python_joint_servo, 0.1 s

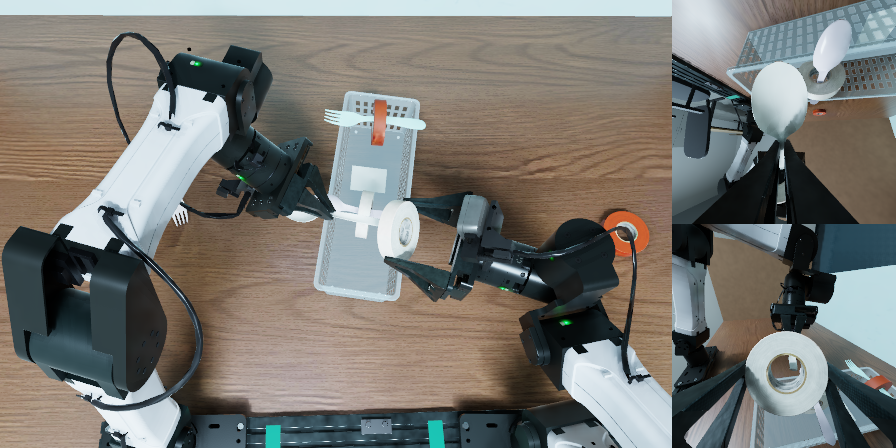R joints 12 63 18 40 -59 -4, 242 -57 235, 34 94 -4, 94 -34 -1, 73. L joints -17 110 92 -80 48 -81, 288 37 188, -29 -69 -67, 93 -37 -2, 6. Camera 54 25 792, 34 0 -94, 0 -100 0
right.servo_j([0.203, 1.097, 0.318, 0.691, -1.035, -0.068])
right.gripper.move(0.073)
left.servo_j([-0.289, 1.924, 1.610, -1.403, 0.846, -1.417])
left.gripper.move(0.006)

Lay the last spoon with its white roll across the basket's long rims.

right.servo_j([0.204, 1.111, 0.321, 0.681, -1.009, -0.073])
right.gripper.move(0.050)
left.gripper.move(0.000)
